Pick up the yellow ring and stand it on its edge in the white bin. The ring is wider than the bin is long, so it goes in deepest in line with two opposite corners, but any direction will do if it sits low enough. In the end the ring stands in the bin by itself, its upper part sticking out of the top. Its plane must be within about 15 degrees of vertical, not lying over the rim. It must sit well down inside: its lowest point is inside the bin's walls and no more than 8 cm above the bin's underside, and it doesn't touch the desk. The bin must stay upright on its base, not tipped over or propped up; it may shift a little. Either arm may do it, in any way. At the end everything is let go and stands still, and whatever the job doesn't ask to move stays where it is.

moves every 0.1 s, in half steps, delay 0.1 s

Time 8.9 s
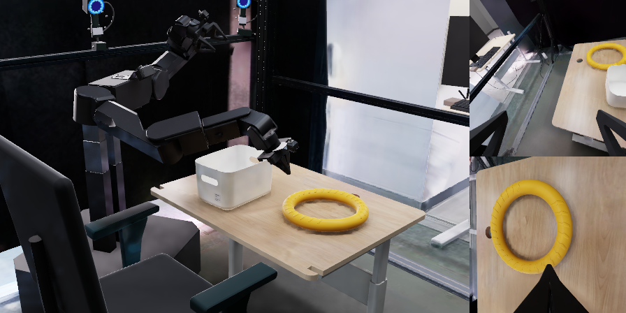C520 R540661637551586501435539435000e442627635 L485584791586540468455531416099e434595876

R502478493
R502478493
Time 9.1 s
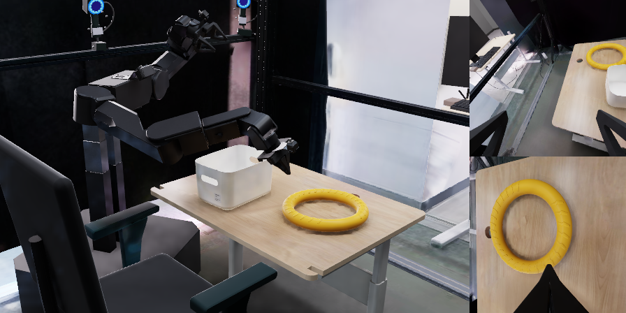C520 R540660637551586500435539435000e442627635 L485584791586540468455531416099e434595876

R502480495
R500488496
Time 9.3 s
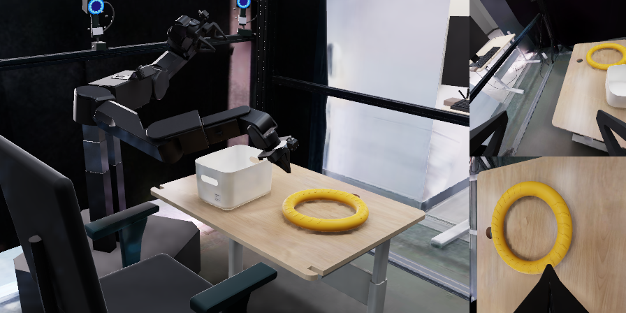C520 R541658637552585500436539434000e442626635 L485584791586540468455531416099e434595876

R499496496
R499500496
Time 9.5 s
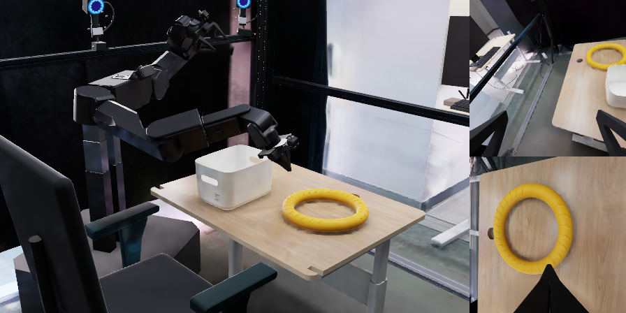C520 R541658637552585499436539434000e442626635 L485584791586540468455531416099e434595876

R499500496
hold
hold
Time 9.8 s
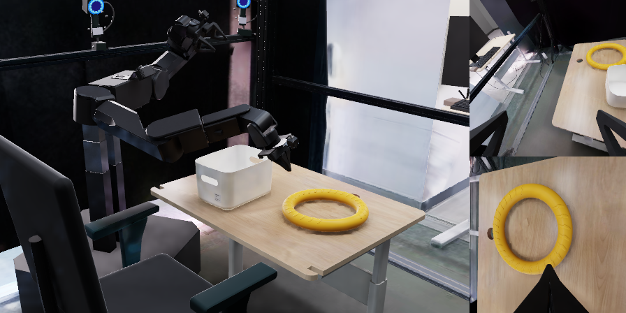C520 R541658637552585499436539434000e442626635 L485584791586540468455531416099e434595876

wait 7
R496516501506504500540
R493532505513508501540
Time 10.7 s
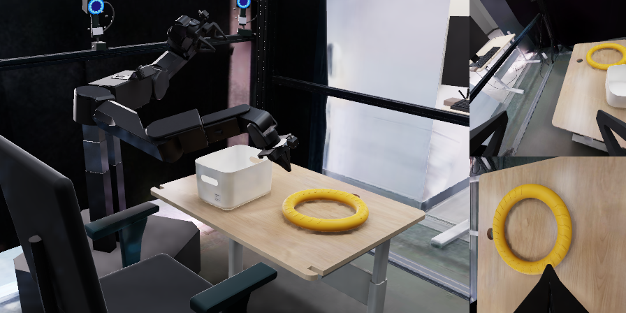C520 R540658636552585498435539435009e442626635 L485584791586540468455531416099e434595876

R487560511525512504540
R482586515532516507538
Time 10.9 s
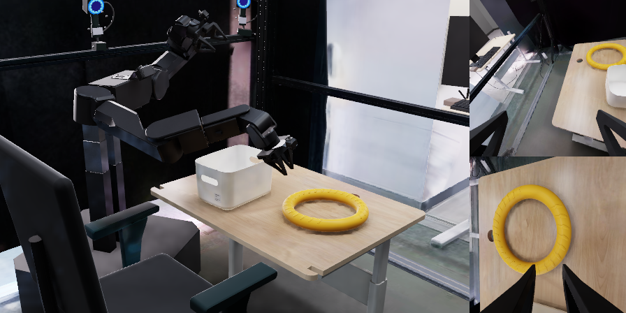C520 R539661637552585501432543440042e441629634 L485584791586540468455531416099e434595876

R486570514524510506526
R492562514521510505512
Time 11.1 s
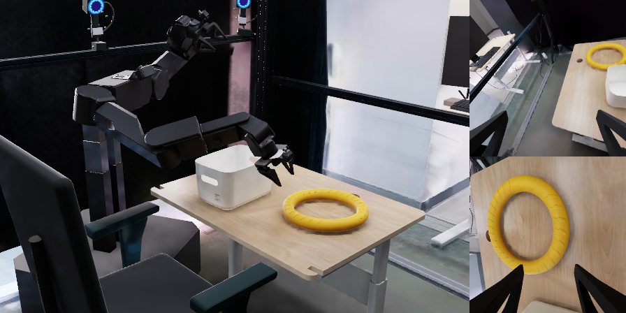C520 R537669637550587506428545447065e441633634 L485584791586540468455531416099e434595876

R497558514523512504500
R495566515523510504500
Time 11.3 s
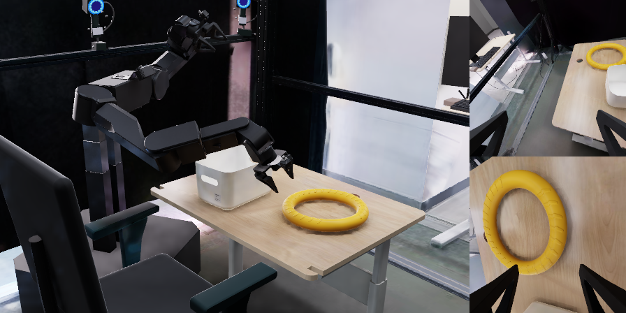C520 R537671636551586508426548452066e440636634 L485584791586540468455531416099e434595876

R495558517517506506500
R502548523515504505500
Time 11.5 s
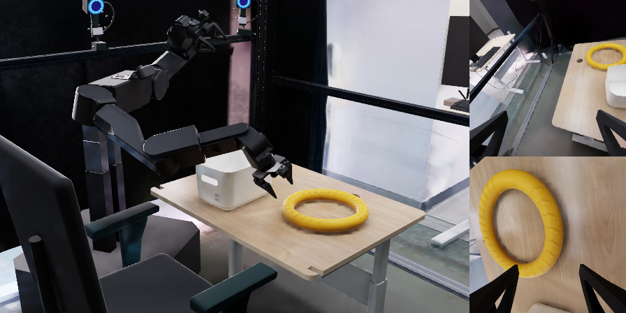C520 R536677636549586510424548457066e439639634 L485584791586540468455531416099e434595876

R510536526516504503500
R508538529516504503500
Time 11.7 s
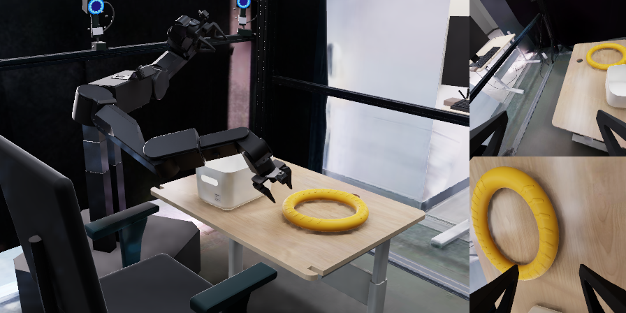C520 R536678636550586512423550460066e440640635 L485584791586540468455531416099e434595876

R505544524514504503500
R505542524512502504500
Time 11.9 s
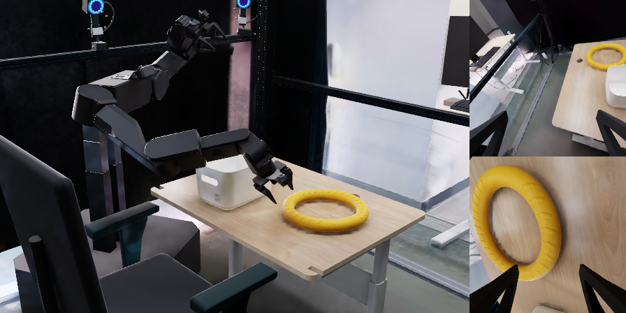C520 R537680636549586513422551463066e440641636 L485584791586540468455531416099e434595876

R505536524512502504500
R507532525511502502500
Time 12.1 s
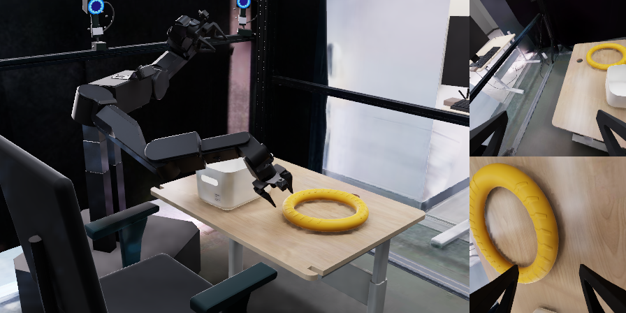C520 R537682636549586514422551464066e440642636 L485584791586540468455531416099e434595876

R505534526511502502500
R503536526512502504500
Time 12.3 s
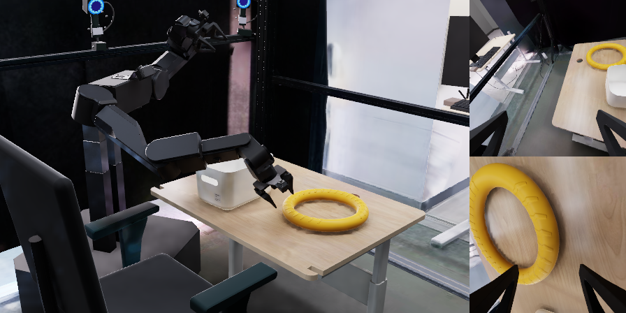C520 R537683637549586515421551466066e441643637 L485584791586540468455531416099e434595876

R503528525510500503500
R505520524507498502500
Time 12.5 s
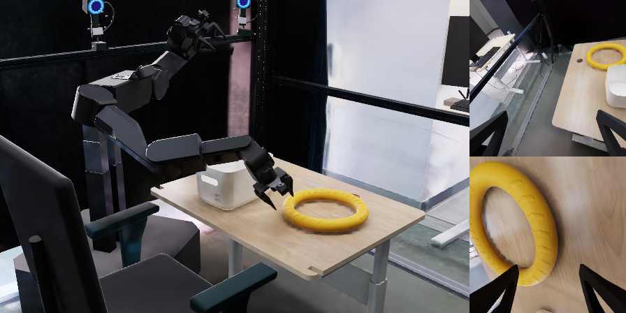C520 R537685637549586516421551467066e441643637 L485584791586540468455531416099e434595876

R504518522507498502500
R504518522507498502500
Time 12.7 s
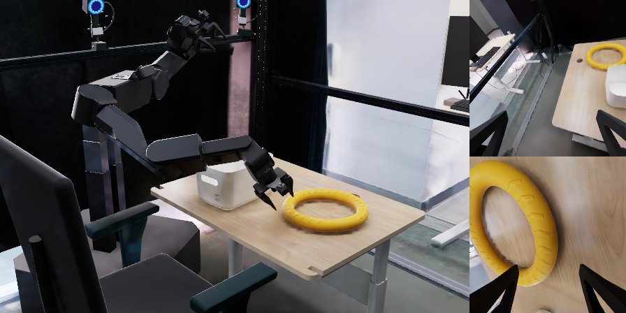C520 R537685637549586516421551467066e441643637 L485584791586540468455531416099e434595876

R504518522507498502500
R503516525507498502500
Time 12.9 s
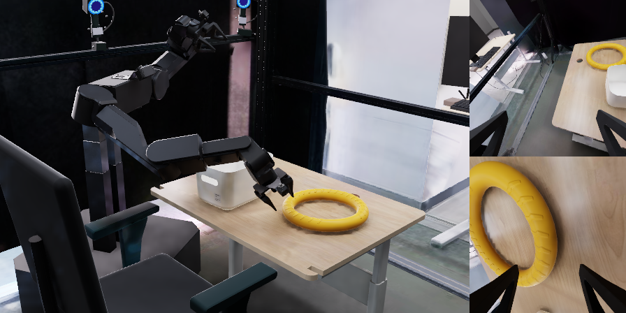C520 R537685637549586517421552467066e441644637 L485584791586540468455531416099e434595876

R502514518
R501508508
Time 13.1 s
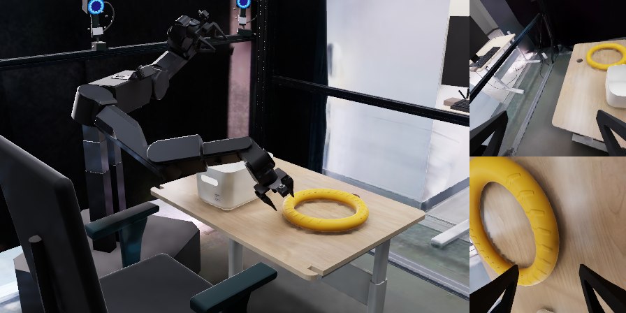C520 R538687639548586518421552467066e441644638 L485584791586540468455531416099e434595876

hold
hold
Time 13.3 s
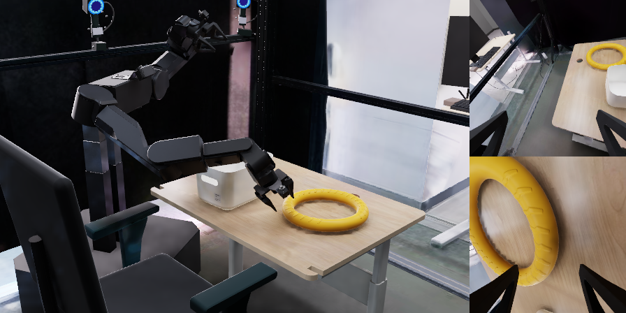C520 R538687639548586518421552468066e442644638 L485584791586540468455531416099e434595876

hold
R512522510
R525540516
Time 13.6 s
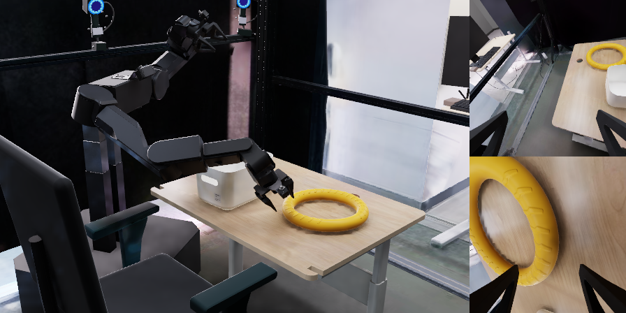C520 R539687639549585518421552467066e443645639 L485584791586540468455531416099e434595876

R517538517
R510536509
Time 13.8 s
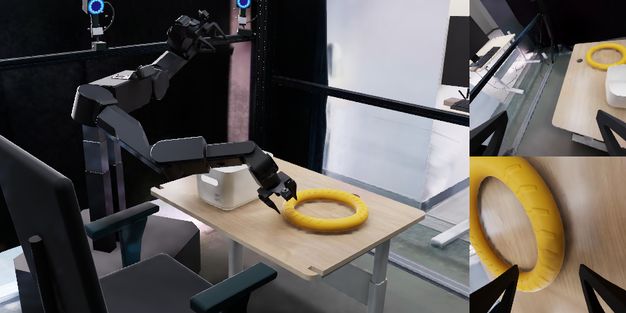C520 R541692643548585520421552467066e444645642 L485584791586540468455531416099e434595876

R511530496
R511532500
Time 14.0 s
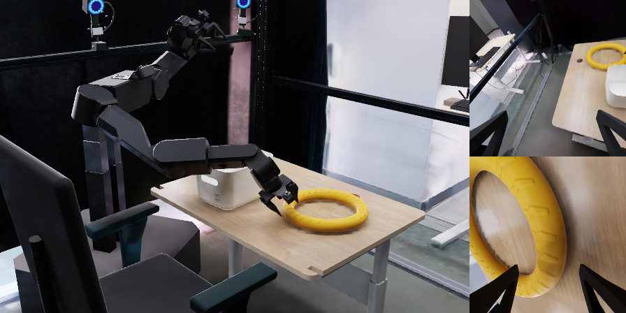C520 R542695642549585519421552467066e446646644 L485584791586540468455531416099e434595876

R508516504
R509508501
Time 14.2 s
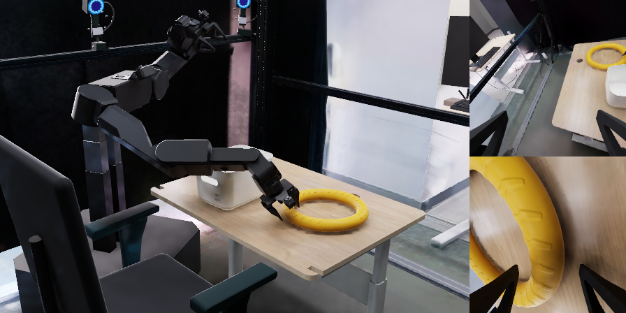C520 R543698643548586520421552468066e447646645 L485584791586540468455531416099e434595876

R509506497
R508508499
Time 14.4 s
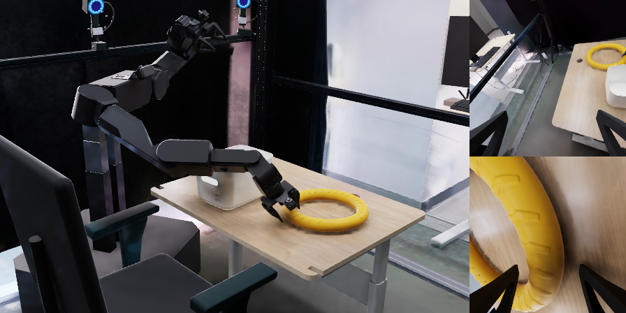C520 R543699643548586520421552468066e448646646 L485584791586540468455531416099e434595876

R508502499
R507504502498502501487
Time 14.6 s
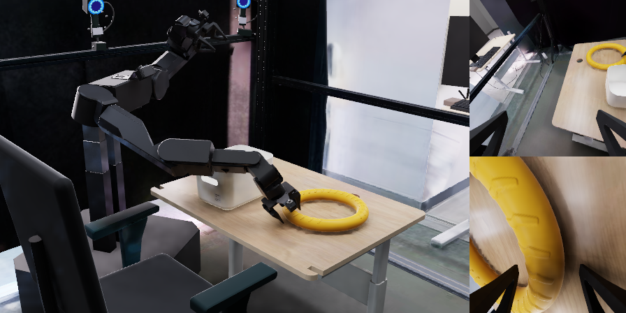C520 R544699643548585520421552468067e449645647 L485584791586540468455531416099e434595876

R507506502498502501487
R508508505500500500484
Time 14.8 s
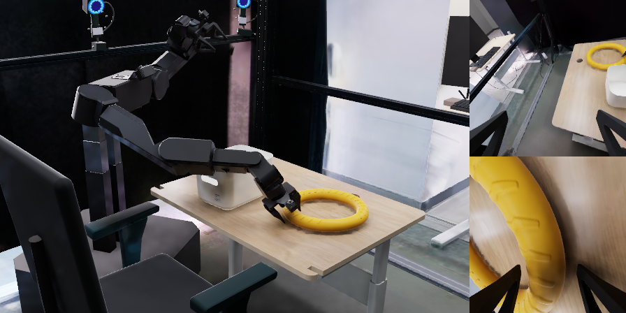C520 R545700643548586519420552469053e449645648 L485584791586540468455531416099e434595876

R508508505500500500491
R507506506498500501493
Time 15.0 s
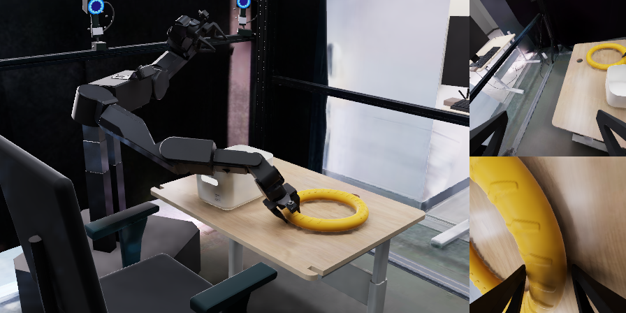C520 R545701643549585519421552469045e450644649 L485584791586540468455531416099e434595876

R504504505
R502504506498498501460
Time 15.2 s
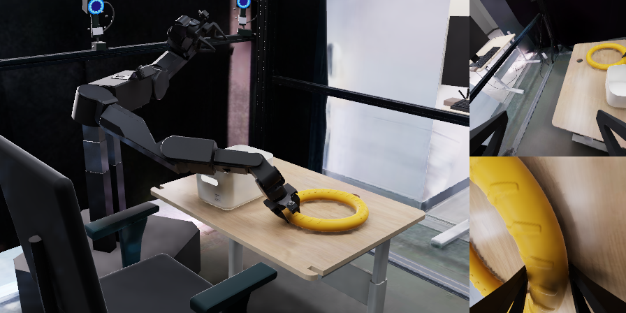C520 R546701643549585519421552469043e450644649 L485584791586540468455531416099e434595876

R502504506498498501460
R499502503499500503465
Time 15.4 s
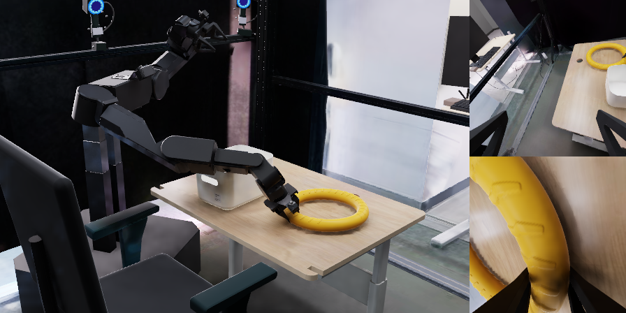C520 R546701643549585519421552468036e451644649 L485584791586540468455531416099e434595876

R499502503499500503465
R501502502498500501465
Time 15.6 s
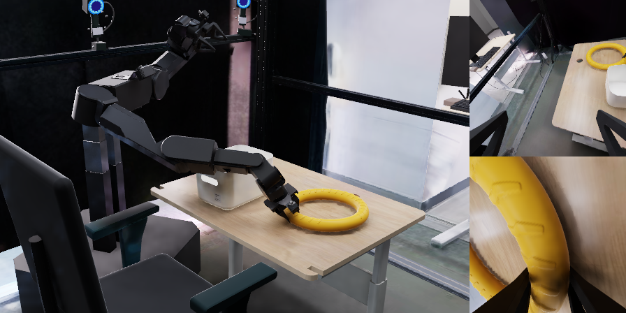C520 R546701643549585519421552469036e451644650 L485584791586540468455531416099e434595876

hold
R500502504
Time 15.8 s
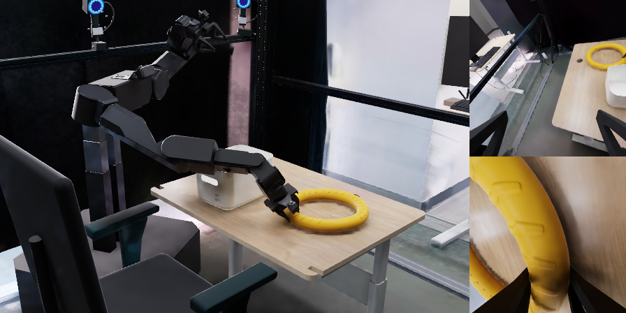C520 R546701643549585518421552469036e451644650 L485584791586540468455531416099e434595876

R500502504
R500502504
R500502504
R501502504
R499504503
hold
R501474502
R499448498
R502402495
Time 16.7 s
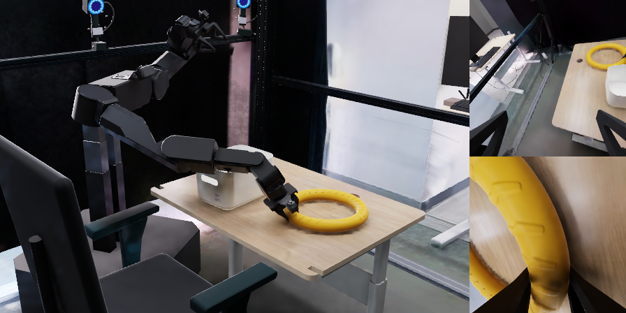C520 R545700645546586520419550470035e451643650 L485584791586540468455531416099e434595876

R503366486495500493490
R509336478491496486490
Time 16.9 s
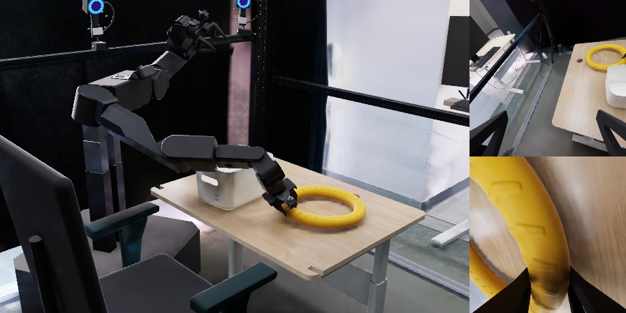C520 R544694648543588522417548471035e450641648 L485584791586540468455531416099e434595876

R507326472487494483490
R499340481479486482490
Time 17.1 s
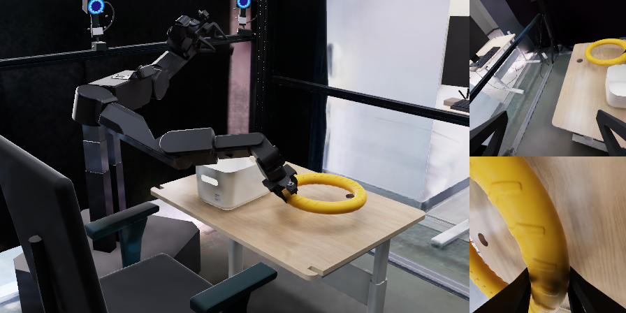C520 R544679648545587521419550469035e449637645 L485584791586540468455531416099e434595876

R493354486472480483490
R488372490468476484490
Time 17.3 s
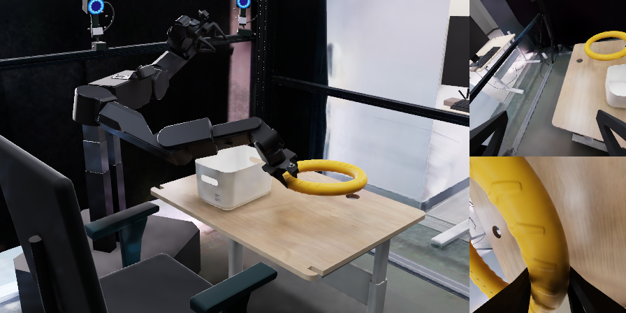C520 R543668649547587518424550459035e448632643 L485584791586540468455531416099e434595876

R487380488466474483490
R485388488468474482490
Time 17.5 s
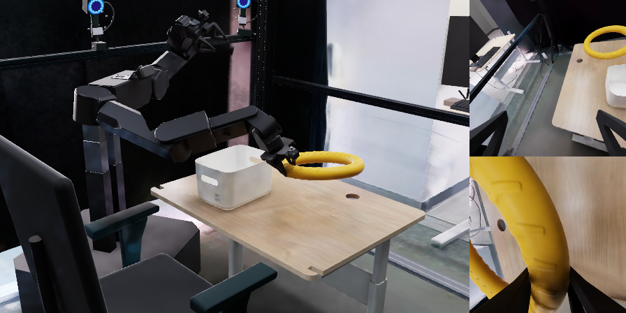C520 R542659649549586514430548447035e447628640 L485584791586540468455531416099e434595876

R481392490468476482490
R479396489468476482490
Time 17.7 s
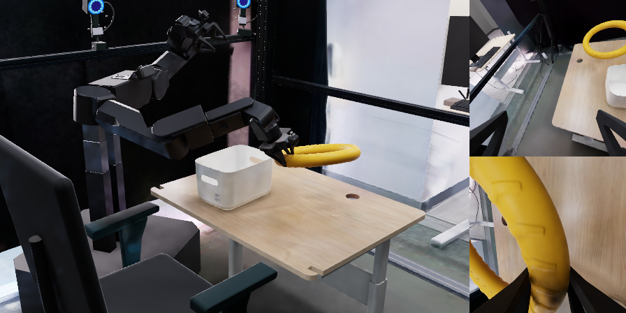C520 R541652650551586510437545436035e445624638 L485584791586540468455531416099e434595876

R478398493468474482490
R475402494468476484490
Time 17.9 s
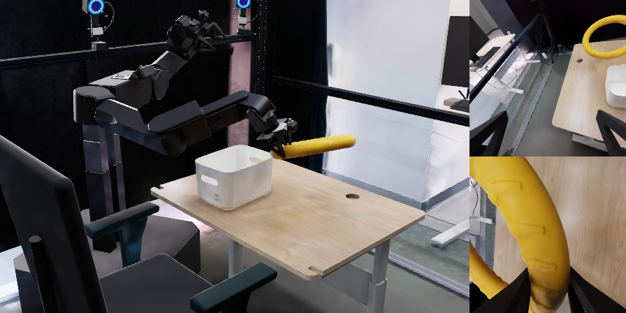C520 R539645651554584507446540426035e443620635 L485584791586540468455531416099e434595876

R473406495468476484490
R471410496468476482490
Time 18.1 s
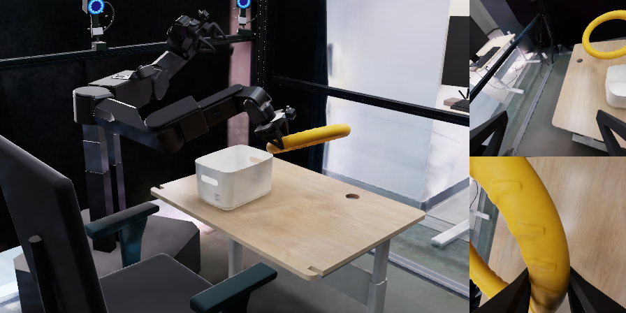C520 R537639653556583504455535418035e440617633 L485584791586540468455531416099e434595876

R469414497468476484490
R467418497468476484490
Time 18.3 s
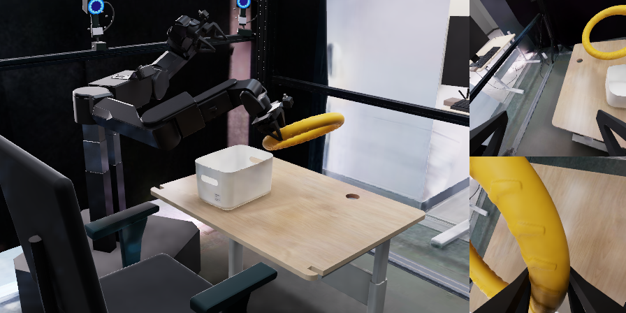C520 R535633655559581501465528411035e438614632 L485584791586540468455531416099e434595876

R468418499468476484490
R466422500468476484490e454442474
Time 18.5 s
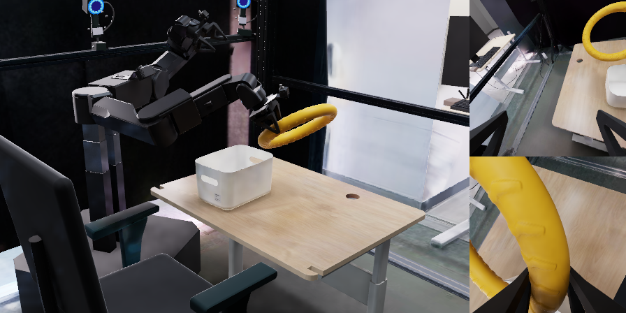C520 R533627656562578499475519405035e436610630 L485584791586540468455531416099e434595876

R465426498468478484490e453442477
R461428497469478486490
